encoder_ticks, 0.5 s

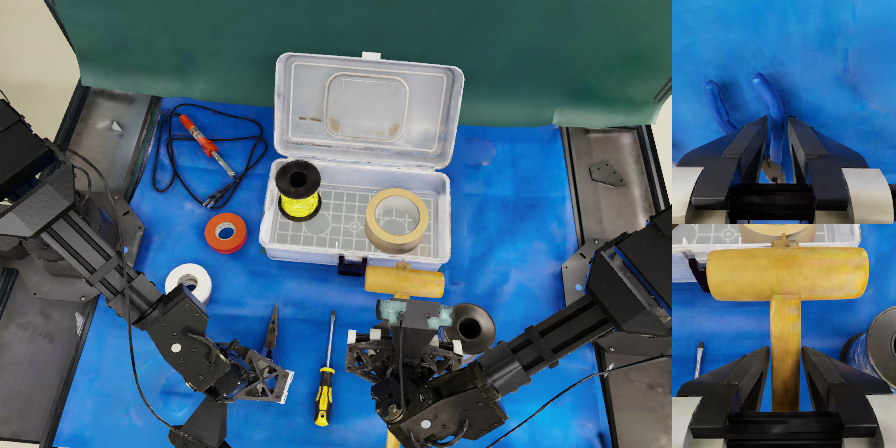R joints 34 30 -4 -36 95 130, -110 -80 110, 74 -3 -67, -1 -100 3, 22. L joints -35 17 24 14 49 58, -183 139 19, 15 -11 -98, 22 97 -8, 9. Camera -320 13 849, 44 2 -90, 9 -100 2
2435,2392,2001,1633,3134,3532,22,1646,2246,2320,2208,2605,2704,9

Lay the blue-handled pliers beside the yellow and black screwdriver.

2440,2475,2016,1633,3050,3598,2,1644,2248,2321,2208,2605,2705,0
